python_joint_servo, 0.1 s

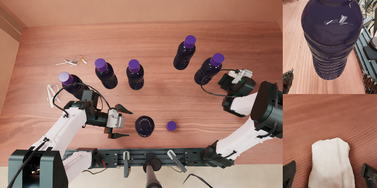R joints -26 115 32 53 1 0, 382 -446 25, 76 -41 -51, -47 -88 0, 84. L joints -3 78 32 -54 62 102, 144 95 119, -12 -88 -46, -99 14 0, 91. Camera 58 28 787, 31 1 -95, -2 -100 -2
right.servo_j([-0.452, 2.012, 0.563, 0.918, 0.019, 0.006])
right.gripper.move(0.084)
left.servo_j([-0.047, 1.359, 0.552, -0.942, 1.078, 1.777])
left.gripper.move(0.091)

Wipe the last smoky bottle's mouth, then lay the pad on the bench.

right.servo_j([-0.447, 2.079, 0.609, 0.967, 0.037, 0.014])
right.gripper.move(0.075)
left.servo_j([-0.094, 1.452, 0.550, -0.885, 1.124, 1.788])
